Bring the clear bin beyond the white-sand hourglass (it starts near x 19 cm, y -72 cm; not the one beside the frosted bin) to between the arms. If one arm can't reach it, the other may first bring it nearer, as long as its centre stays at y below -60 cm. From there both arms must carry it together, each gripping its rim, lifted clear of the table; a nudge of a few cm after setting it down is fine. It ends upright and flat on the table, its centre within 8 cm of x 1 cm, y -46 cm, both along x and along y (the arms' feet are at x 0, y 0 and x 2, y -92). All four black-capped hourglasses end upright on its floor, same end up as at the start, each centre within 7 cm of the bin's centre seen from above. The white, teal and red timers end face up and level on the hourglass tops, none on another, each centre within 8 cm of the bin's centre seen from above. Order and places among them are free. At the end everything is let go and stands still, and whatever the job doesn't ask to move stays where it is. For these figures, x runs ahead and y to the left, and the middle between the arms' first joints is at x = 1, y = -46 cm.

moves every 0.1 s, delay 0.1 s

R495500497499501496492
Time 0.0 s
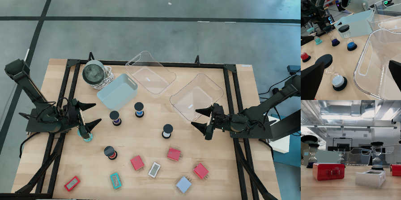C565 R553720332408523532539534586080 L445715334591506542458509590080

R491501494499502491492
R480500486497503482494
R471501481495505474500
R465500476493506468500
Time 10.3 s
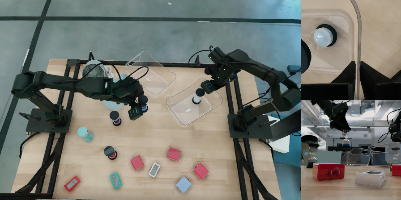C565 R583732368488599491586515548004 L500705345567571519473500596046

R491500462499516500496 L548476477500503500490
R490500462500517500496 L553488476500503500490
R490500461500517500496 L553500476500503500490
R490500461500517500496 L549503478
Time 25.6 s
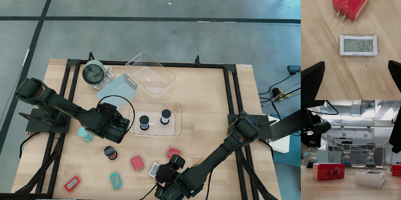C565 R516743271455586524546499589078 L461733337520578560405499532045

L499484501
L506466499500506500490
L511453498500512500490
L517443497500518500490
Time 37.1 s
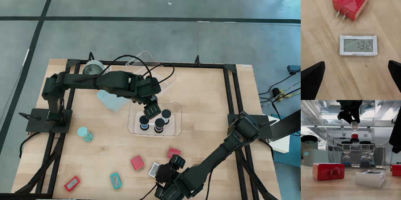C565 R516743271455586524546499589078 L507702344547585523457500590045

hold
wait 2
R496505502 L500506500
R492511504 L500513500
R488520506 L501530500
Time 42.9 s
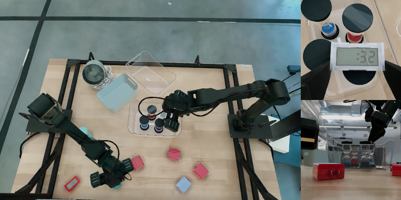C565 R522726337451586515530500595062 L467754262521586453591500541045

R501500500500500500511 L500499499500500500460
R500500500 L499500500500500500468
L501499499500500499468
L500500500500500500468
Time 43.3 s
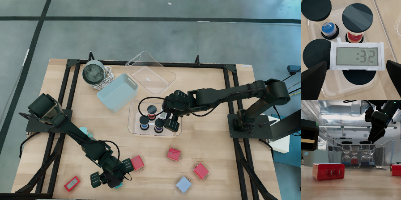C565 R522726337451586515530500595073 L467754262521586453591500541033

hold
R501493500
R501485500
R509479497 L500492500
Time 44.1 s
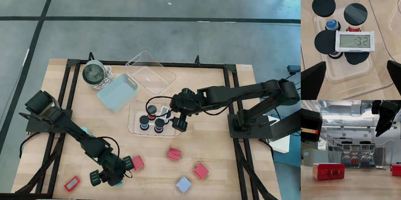C565 R535715333450585516530499595078 L470745268522586454590500544033

R562484482500500501500 L521465545500494499490
R559484482500500502500 L523465548500493500490
R555485483 L522466548500493500490
R540489488 L523468549500493500490
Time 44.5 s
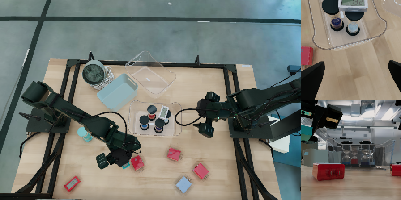C565 R558708326448584516530500596079 L478731286526586456585501552033

R526493493 L523471551500493500490
R511496497 L525475552500493499490
R503498499 L526479552500494499490
L526485554500494500490
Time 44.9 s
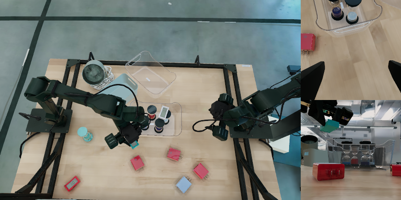C565 R565706324448584517530500595079 L488721306531585458580501560033

L526488555500494500490
L526492556501493499490
L527494556501493499490
L525498553500494500490
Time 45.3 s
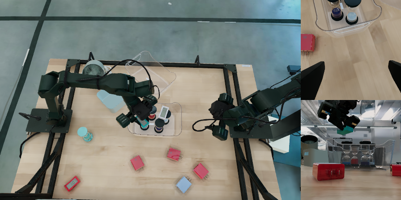C565 R565706324448584517530500595079 L499717329535586462574500568033

L524498550500494500490
L517499535500496499490
L511499522
L505500509
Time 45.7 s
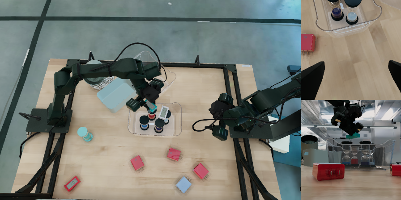C565 R565706324448584517530500595079 L506717344537585463570500572033

L502500503
hold
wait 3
L500505500
L500510500
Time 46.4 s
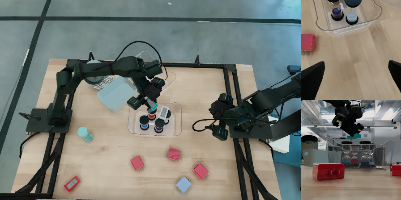C565 R565706324448584517530500595079 L506718344537585463570500571033

L500516500
L501517500
L500514500
L500511501
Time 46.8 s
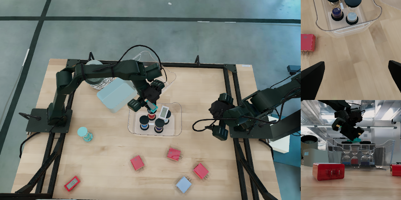C565 R565706324448584517530500595079 L506724344537585463570500571033

L500506500
L500502500
L500500500500499500514
L501500500500499500514
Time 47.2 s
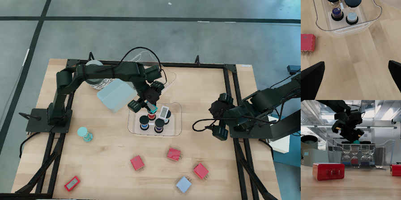C565 R565706324448584517530500595079 L506726344537585463570500571033

L500500500500500501513
hold
hold
hold
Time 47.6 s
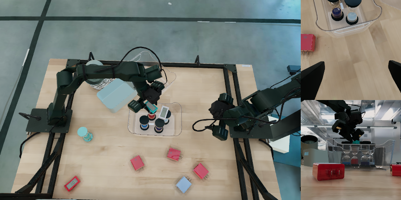C565 R565706324448584517530500595079 L506725344537586463570501572046

hold
L500492500
L500485499
L492483493499503500500
L485484487499507500500
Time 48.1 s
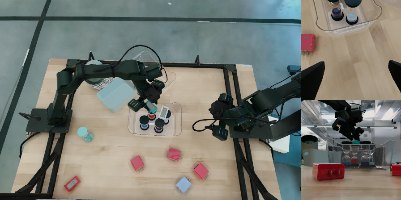C565 R565706324448584517530500595079 L506721344536586463570501571046

L470492471497515500512
L458499458496522500512
L451503452495525500508
L449503451495526501500
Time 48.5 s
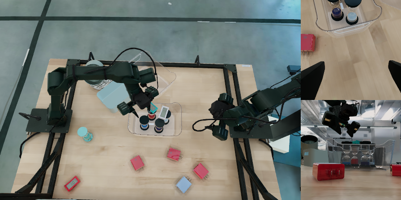C565 R565706324448584517530500595079 L491719329525583450586504550058

L449503451495526500500
L448505451495526500500
L448508451495526500500
L449511451496526501500
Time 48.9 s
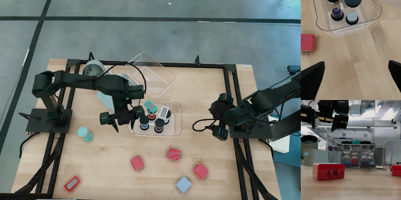C565 R565706324448584517530500595079 L471721310504579439599506516058

L450516453496527500500
L450518453495528500500
L450522454494527501500
L451523454495526500500
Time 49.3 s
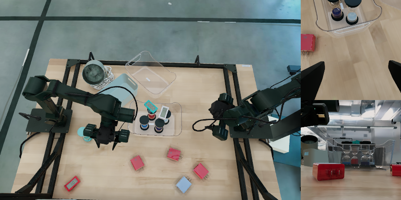C565 R565706324448584517530500595079 L451727291480575437597507477058

L451526455495526500500
L452526455495526500500
L456525458495525500500
L457524460496524500500
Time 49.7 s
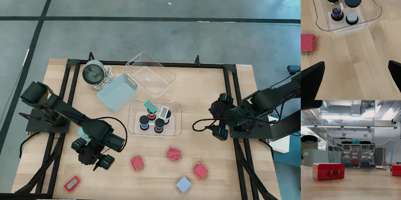C565 R565706324448584517530500595079 L432737273458571443583504444058

L470517472497516500500
L480511482498510500500
L493505493499504500500
L497502498
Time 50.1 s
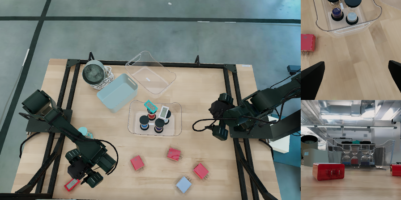C565 R565706324448584517530500595079 L423743264449569449572501431058

hold
hold
hold
L495504495
L490509490
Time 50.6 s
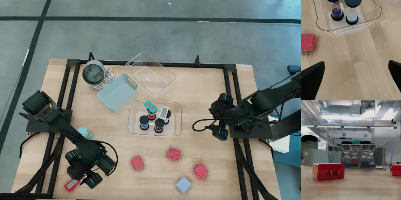C565 R565706324448584517530500595079 L423743264449569449572501430058

L485518485
L483524483
L487521488
L493514493
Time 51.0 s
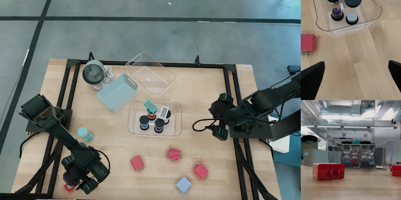C565 R565706324448584517530500595079 L417751258450569448572501431058

L498508497
L498506499
L499504499500500500460
L499502500500500501460
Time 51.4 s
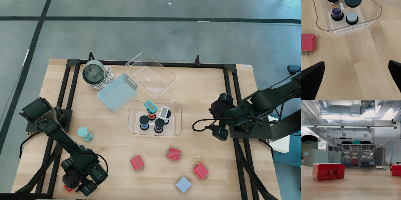C565 R565706324448584517530500595079 L416754258449569448572501431046

L500500500500500500460
L500500500500500500468
L499500501500500500468
L500499500500500500468
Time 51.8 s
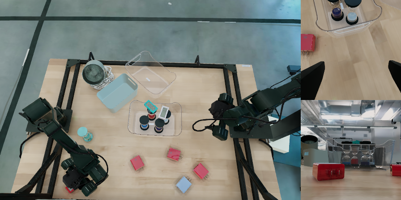C565 R565706324448584517530500595079 L416754258449569448572501431033

L500493501
L500486501
L510480508500494500490
L519478517500488500490
L532480528500479500490
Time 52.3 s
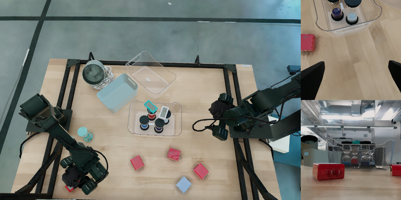C565 R565706324448584517530500595079 L420747261453569445577501437033

L539481535500474500490
L543482539500472500490
L543482539500473500490
L543482539500472501490
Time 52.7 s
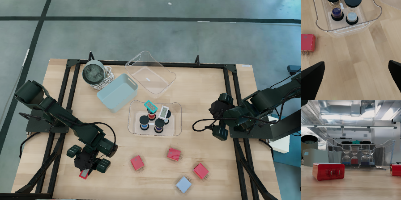C565 R565706324448584517530500595079 L437739275477569431595501469033

L543482539500472500490
L543481539500472500490
L543480539500472500490
L544481539500472500490
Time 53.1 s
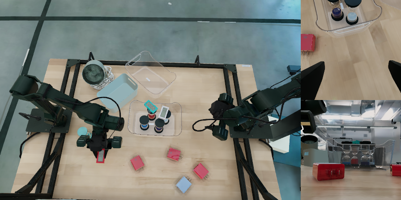C565 R565706324448584517530500595079 L454732291504569428600502508033

L544481540500472500490
L543480539500471500490
L543480539500470500490
L538483534499468500490
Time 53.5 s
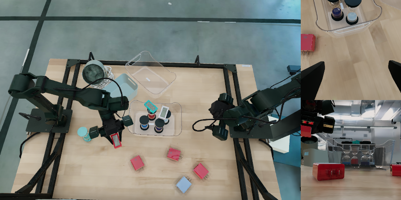C565 R565706324448584517530500595079 L471725306532570436589502546033

L533486531499466499490
L534487532500472499490
L538487536500479500490
L539488536500484500490
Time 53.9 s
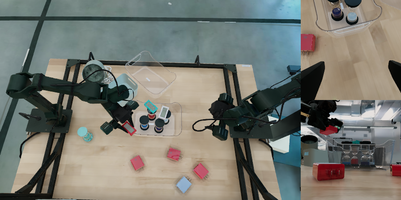C565 R565706324448584517530500595079 L486719319555569453565500576033

L538491535500486500490
L527494525500489500490
L517496516500491500490
L507500506500495500490
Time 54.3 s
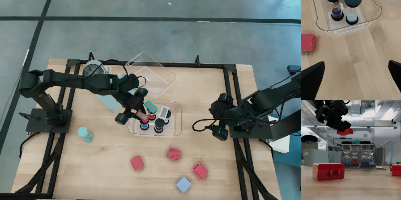C565 R565706324448584517530500595079 L497717330562569463551500586033

L503500503
hold
hold
hold
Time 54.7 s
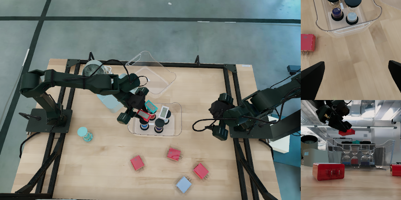C565 R565706324448584517530500595079 L498717331563569464549500587033

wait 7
L500505500
L500511500
L500517500
L501518499
L500515500
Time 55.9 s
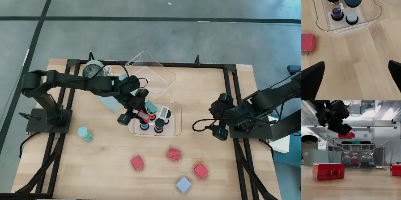C565 R565706324448584517530500595079 L498723331563569464549500587033

L500511500
L500506500
hold
L500500500500500500514
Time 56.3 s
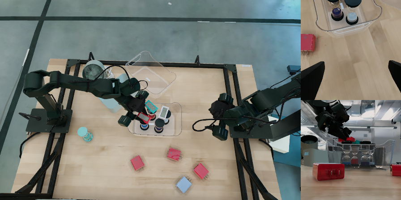C565 R565706324448584517530500595079 L498726331563569464549500587033

L500500499500501500514
L500500499499500500512
hold
hold
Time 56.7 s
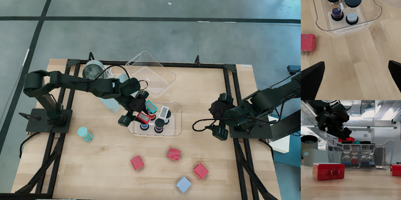C565 R565706324448584517530500595079 L498726331563569464549501587045

hold
hold
L499493500
L500484499
L491479500501500501500
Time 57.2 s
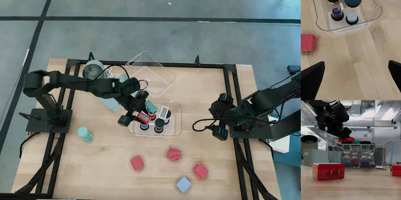C565 R565706324448584517530500595079 L498723331563569464549501587045

L482479500502500502500
L462482499503501504535
L448484499504500506535
L437485499504500508523
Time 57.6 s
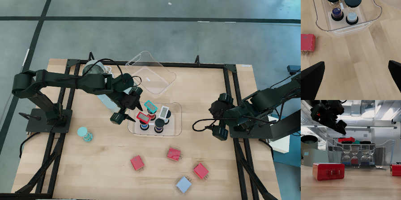C565 R565706324448584517530500595079 L484715330559574466550501587075

L435484499504500508505
L437485498504500508500
L442486499504500507500
L459490499503500505500
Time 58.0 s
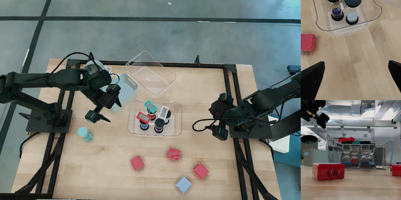C565 R565706324448584517530500595079 L460708330550581470549501587079

L473494500502500503500
L488496501
L496499500
hold
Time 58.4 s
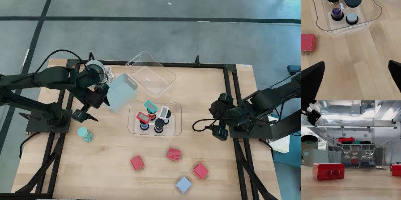C565 R565706324448584517530500595079 L453706330548583472549501587079

hold
hold
hold
hold
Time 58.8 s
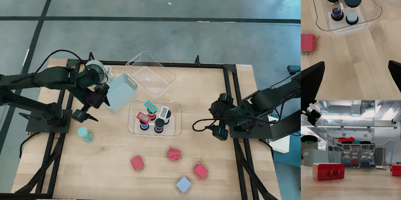C565 R565706324448584517530500595079 L453706330548583472550501587079

hold
hold
hold
hold
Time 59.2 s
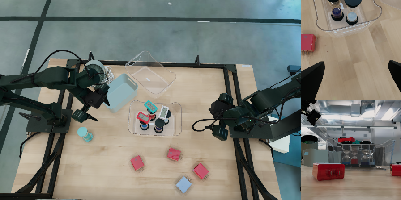C565 R565706324448584517530500595079 L453706330548583472550501587079

hold
hold
hold
hold
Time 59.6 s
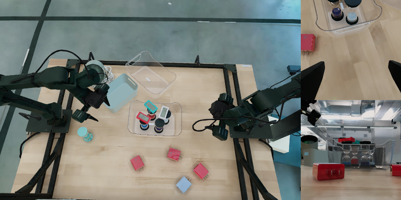C565 R565706324448584517530500595079 L453706330548583472550501587079

done
